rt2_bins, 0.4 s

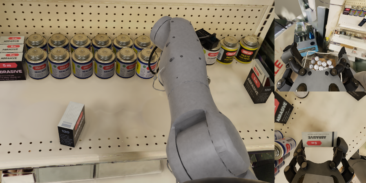R 388 -539 71, -9 -53 -85, -99 17 0, 101. L 360 444 180, 88 -38 -27, -40 -92 0, 121. Camera 145 136 706, 38 -59 -72, -78 -62 9

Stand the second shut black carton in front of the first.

0 142 114 128 130 128 183 128 128 128 128 128 128 128 0
